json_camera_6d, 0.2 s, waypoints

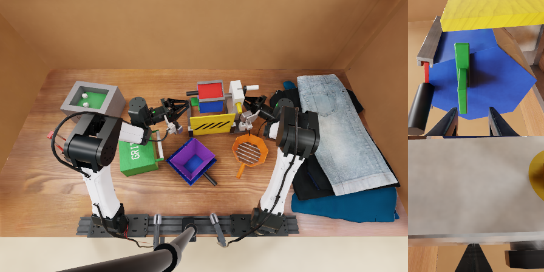R 166 -162 872, -78 -55 29, 1 -48 -88, 0. L -73 -122 804, 91 -36 21, -5 41 91, 25. Camera 805, 0 -46 -89
{"right": {"position": [0.166, -0.162, 0.872], "rotation": [-0.623, 0.681, -0.384, 0.013, -0.482, -0.876], "gripper": 0.000}, "left": {"position": [-0.073, -0.122, 0.804], "rotation": [0.414, 0.837, -0.358, -0.050, 0.413, 0.909], "gripper": 0.025}}

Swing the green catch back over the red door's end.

{"right": {"position": [0.166, -0.162, 0.872], "rotation": [-0.623, 0.682, -0.382, 0.012, -0.480, -0.877], "gripper": 0.000}, "left": {"position": [-0.057, -0.133, 0.800], "rotation": [0.405, 0.849, -0.340, -0.041, 0.388, 0.921], "gripper": 0.026}}
